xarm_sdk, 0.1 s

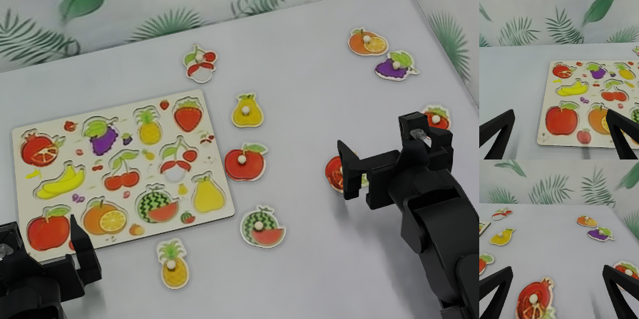R 449 -238 81, 94 -1 -34, 0 -100 3, 99. L 449 228 78, 94 0 -34, -1 -100 -2, 99. Camera 118 59 759, 46 -14 -88, -29 -96 0
right.set_servo_cartesian([449.4, -237.8, 81.2, 175.3, -70.1, 4.3])
right.set_gripper_position(842)
left.set_servo_cartesian([448.7, 227.6, 78.3, -176.8, -69.8, -3.6])
left.set_gripper_position(844)

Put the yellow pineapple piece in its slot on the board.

left.set_servo_cartesian([440.5, 217.9, 76.4, -176.0, -67.8, -6.5])
left.set_gripper_position(507)
